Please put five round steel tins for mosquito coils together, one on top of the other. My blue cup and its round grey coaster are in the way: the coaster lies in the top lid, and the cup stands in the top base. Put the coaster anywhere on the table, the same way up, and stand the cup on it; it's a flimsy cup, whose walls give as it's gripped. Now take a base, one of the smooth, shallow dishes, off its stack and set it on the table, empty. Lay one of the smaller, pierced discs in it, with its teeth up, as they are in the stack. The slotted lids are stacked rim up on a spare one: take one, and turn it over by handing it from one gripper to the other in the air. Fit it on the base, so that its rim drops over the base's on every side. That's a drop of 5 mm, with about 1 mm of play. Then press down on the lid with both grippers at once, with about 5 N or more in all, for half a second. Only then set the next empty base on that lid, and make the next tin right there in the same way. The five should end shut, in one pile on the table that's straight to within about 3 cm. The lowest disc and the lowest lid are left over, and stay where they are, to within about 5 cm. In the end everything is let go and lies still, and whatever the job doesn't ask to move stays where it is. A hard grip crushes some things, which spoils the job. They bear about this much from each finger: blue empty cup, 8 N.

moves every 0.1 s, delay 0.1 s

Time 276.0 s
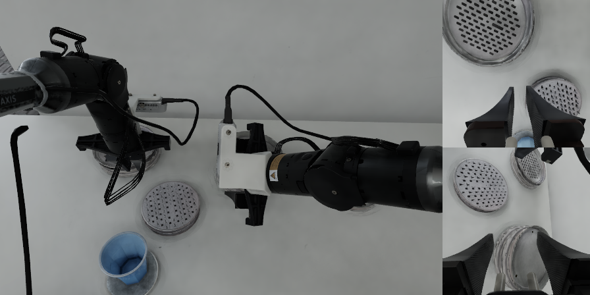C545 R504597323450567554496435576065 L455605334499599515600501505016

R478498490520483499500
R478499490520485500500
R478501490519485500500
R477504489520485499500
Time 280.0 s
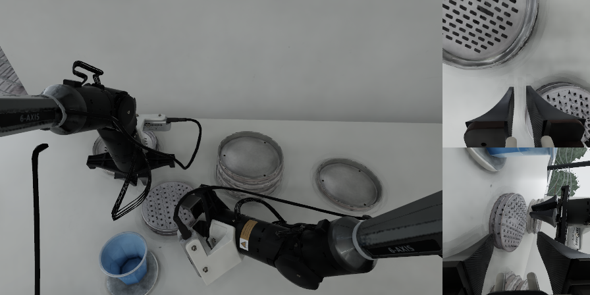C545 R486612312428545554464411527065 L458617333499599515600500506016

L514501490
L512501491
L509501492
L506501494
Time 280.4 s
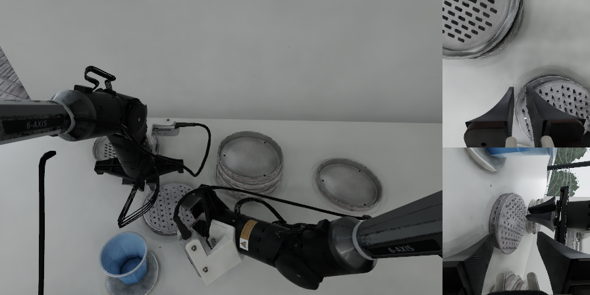C545 R486612312428545554464411527065 L462617330499599515600500506016

L505501495
L506502494
L507502493
L507502493
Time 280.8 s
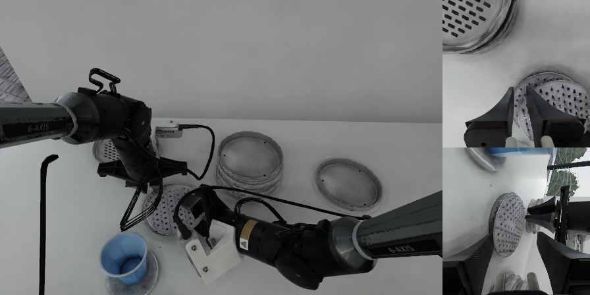C545 R486612313428545554464411527065 L464617328499599515600500506016

L505502495
L502502497
L501502498
L500502498
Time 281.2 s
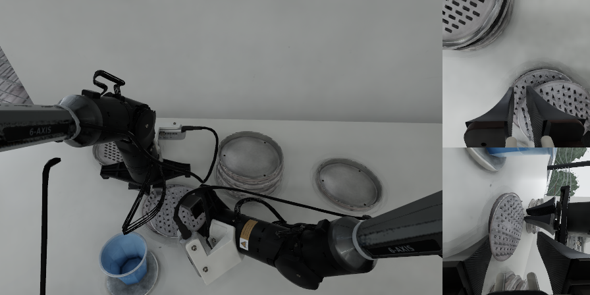C545 R486612313428545554464411527065 L465617328499599516600500506016

L500502498
L500502498
L501502498
L501501498
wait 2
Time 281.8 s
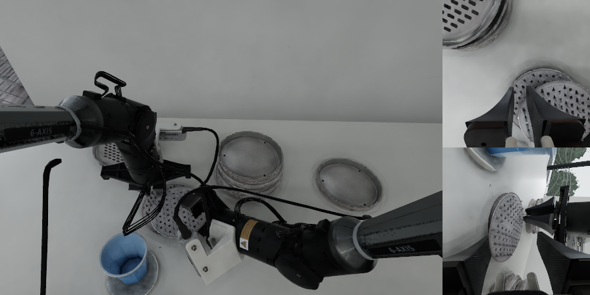C545 R486612313428545554465410527065 L465617327498599516600501505016

hold
hold
R502496499501500500460 L496489502
R504492498501500500460 L493478504
R505490497500500500460 L484469510
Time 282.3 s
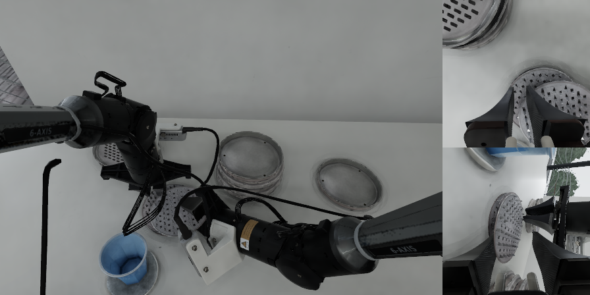C545 R487610312428544554465410526026 L464614328498599515600501506016

R505490497500500500468 L477465516
R505494496499500499480 L475469517501500500500
R506498495498500498490 L473480520
R507499494497500497490 L471489523501499499500
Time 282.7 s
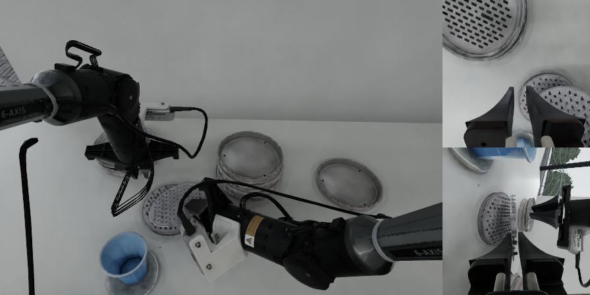C545 R488606311428542555466409525010 L456606334498598517600501506016

R506484497498500498490 L468495525501499499500
R505471500 L467500524501498499500
R504476500 L476501517
R511477509499503500490 L480500516
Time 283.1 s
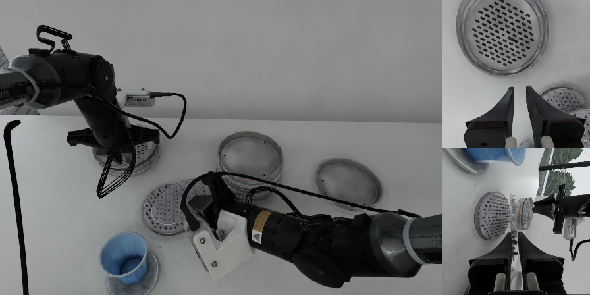C545 R489597311428542555466409525010 L447606341498598518600501509016

R518477516500505501490 L480498517501500500500
R523474522501507501490 L479498518
R528480526500509500490 L477498519502500500500
R532488528498510499490 L476498519
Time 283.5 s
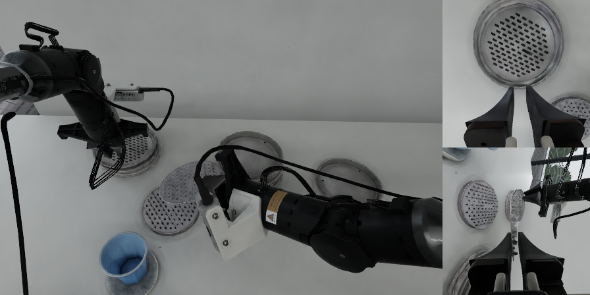C545 R495589316431539560470408526010 L441606346497598519600501509016

R534493530497511498490 L477497520503500499500
R523498521497508498490 L484497514
R523501521497508497490 L484496514
R526503525496509497490 L483495517503500499500
